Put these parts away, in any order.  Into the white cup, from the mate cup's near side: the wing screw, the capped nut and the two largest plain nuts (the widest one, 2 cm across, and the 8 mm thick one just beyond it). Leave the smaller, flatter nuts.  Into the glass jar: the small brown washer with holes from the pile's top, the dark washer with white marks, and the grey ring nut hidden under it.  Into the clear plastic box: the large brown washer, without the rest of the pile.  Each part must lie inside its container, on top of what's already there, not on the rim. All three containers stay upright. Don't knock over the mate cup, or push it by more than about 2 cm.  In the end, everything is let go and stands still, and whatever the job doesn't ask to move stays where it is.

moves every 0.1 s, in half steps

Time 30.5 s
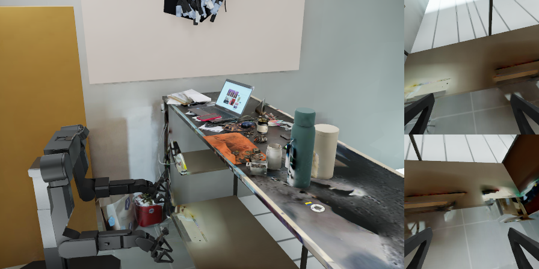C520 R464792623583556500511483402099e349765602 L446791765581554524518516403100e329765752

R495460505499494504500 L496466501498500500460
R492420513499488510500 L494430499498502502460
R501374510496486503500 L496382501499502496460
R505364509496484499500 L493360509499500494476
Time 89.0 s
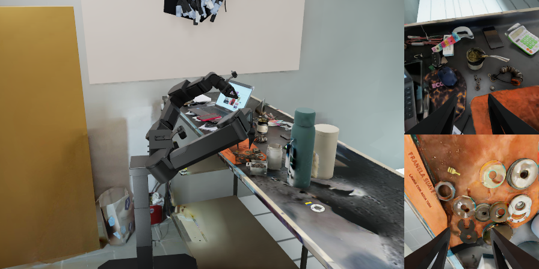C520 R550677682502600504600498502052e523620606 L549636772576564511513501401040e457636808

R498498514500466498500
R498504514500466500500e499488526
R498504512498466502500e494480531
R503498506494470497500
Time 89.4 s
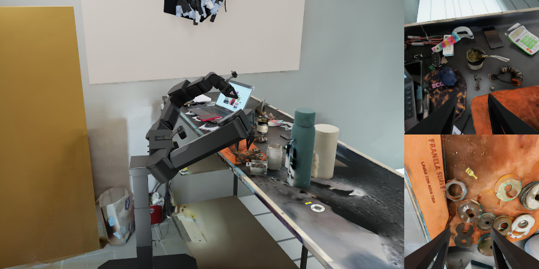C520 R549680683500600503596499529052e524620610 L549636772576564511513501401040e457636808

R500494512500468498500
R500498512500466498500e498490528
R500510516498468500500e497488536
R503510508494474497500
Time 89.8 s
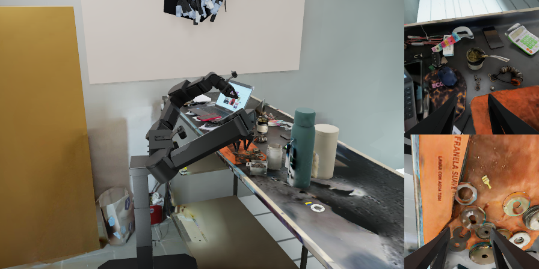C520 R547682684499600501585500553052e525620614 L549636772576564511513501401040e457636808

R503498508500482498500
R505500509502488498500e489484521
R503508508500486500500e488482527
R506506501495488495500
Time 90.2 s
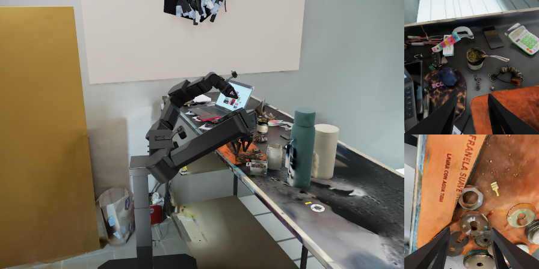C520 R547685684498600501579501562052e525619617 L549636772576564511513501401040e457636808

R505498507501490496500
R505496507502494498500e494492511
R505494509e492490511
R508494503
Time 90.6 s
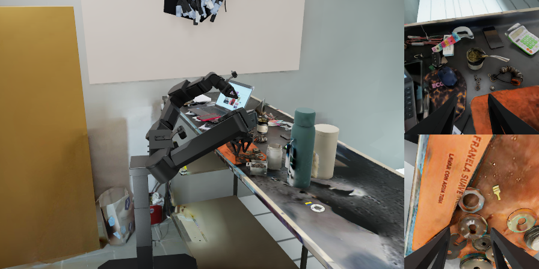C520 R547686685497600501575501566052e525619619 L549636772576564511513501401040e457636808

R503488506
R503488504
R503486504
R503490504
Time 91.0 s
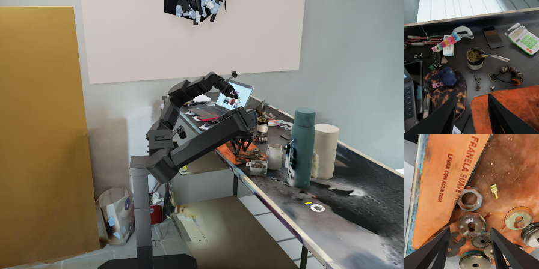C520 R547685685499600501575500566052e525618619 L549636772576564511513501401040e457636808

R501496504
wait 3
R502500500
R502502498
R502504498
R500506498
R500512498e497498504
R496518497e500500502
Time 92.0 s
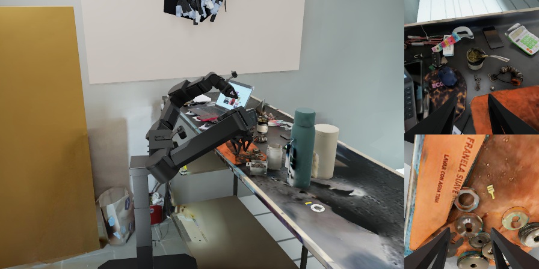C520 R548685686500600502576499565052e525618620 L549636772576564511513501401040e457636808

R497514494
R497514496
R495520495
R492522497
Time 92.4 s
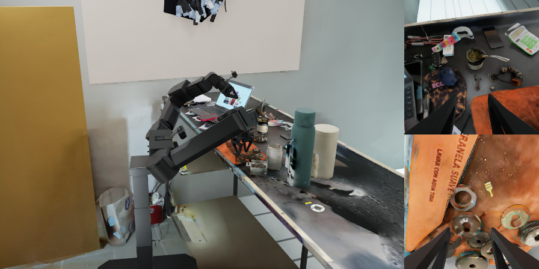C520 R549686685502600502576498565052e525618620 L549636772576564511513501401040e457636808

R493524495
R495522495
R492518497
R492512497
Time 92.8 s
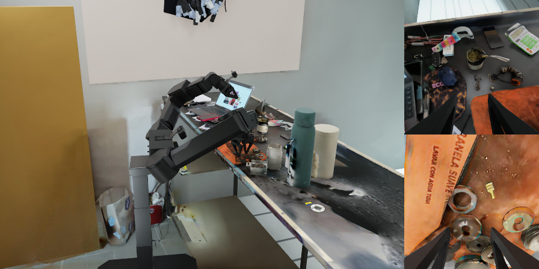C520 R549688685501600501576498565052e525619620 L549636772576564511513501401040e457636808

R492512497
R492512497
R492512497
R495508495
R496504497
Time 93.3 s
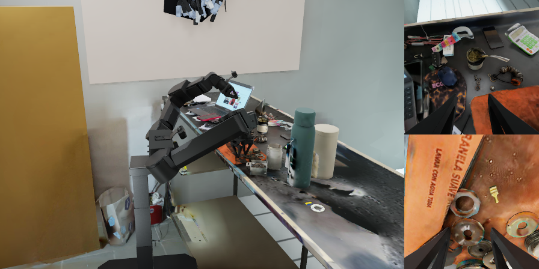C520 R548689685500600501575499566052e526619620 L549636772576564511513501401040e457636808

hold
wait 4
R500504498
R500504498498500500479
R500504498498500500479
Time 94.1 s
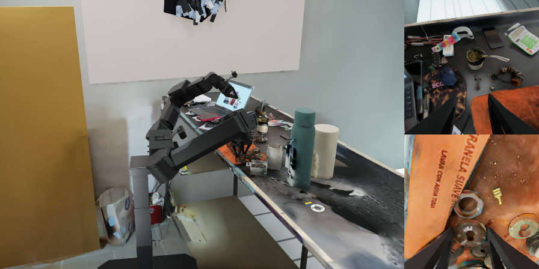C520 R547689685500600501575499566042e526619619 L549636772576564511513501401040e457636808

R502502500500502500488
R504502501500502500492
R504502501500502500491
R504502501500502500491
R504492501
R504482501
R506458501502514498490
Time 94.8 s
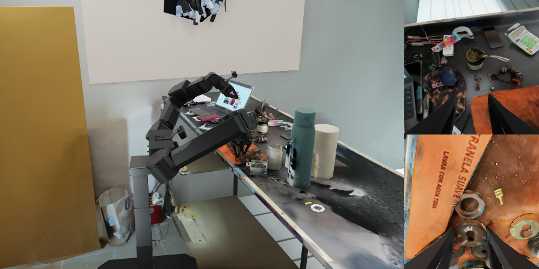C520 R547689685498600501575500566041e526619619 L549636772576564510513501401040e457636808

R508438499504524497490
R519422494505532493490
R525424491509536493490
R533434482509538493490
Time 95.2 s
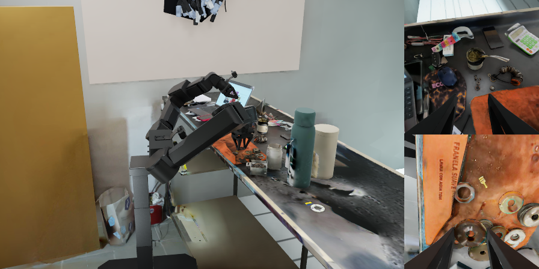C520 R548678684498600505588500547041e519612618 L549636772576564511513501401040e457636808

R535436476509538495490
R540440473509538495490e481492461
R542444473511540495490e490502454
R540448473516538498490
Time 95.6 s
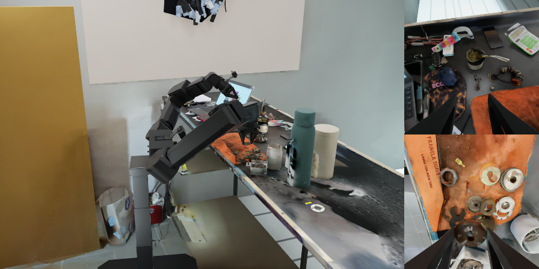C520 R555670679501600509598497521041e515610612 L549636772576564511513501401040e457636808

R547458468512536498490
R549458462509536495490
R554452459509540495490e498516453
R554450457511540495490e503522448
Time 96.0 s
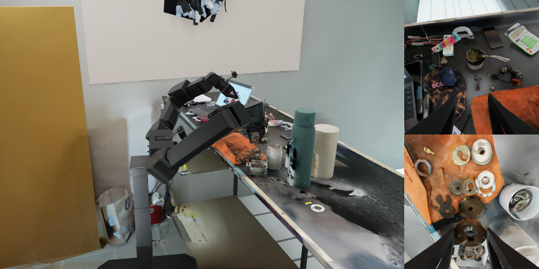C520 R563666672504599510600496498041e514611607 L549636772576564511513501401040e457636808

R551456466519536496490
R554466461512538498490
R552464460510536497490e502514472
R549464462510538497490e504518468
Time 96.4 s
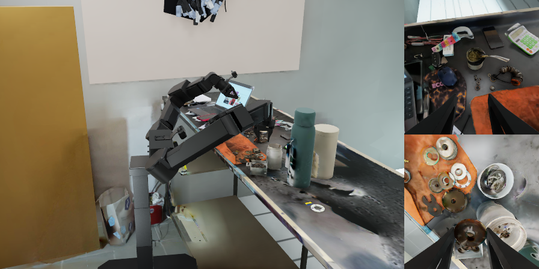C520 R572661665508598516596497472041e515614600 L549636772576564511513501401040e457636808

R544468470515536496490
R527478481508520497490
R522480483506520497490
R527478479508528497490
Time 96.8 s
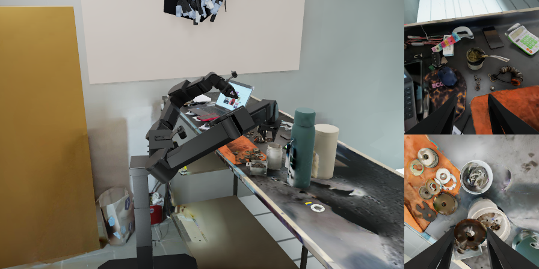C520 R578659660511597519588499452041e516616597 L549636772576564511513501401040e457636808

R523480477506522497490e500510482
R519484480504514497490e503514478
R513492494508510497490
R513502492504510499490
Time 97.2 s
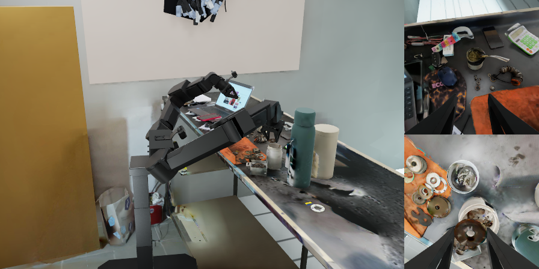C520 R581659658514597520582500443041e516618594 L549636772576564511513501401040e457636808

R510502489502508498490
R510504487502508498490
R508508489502506500490
R505506493502504500490
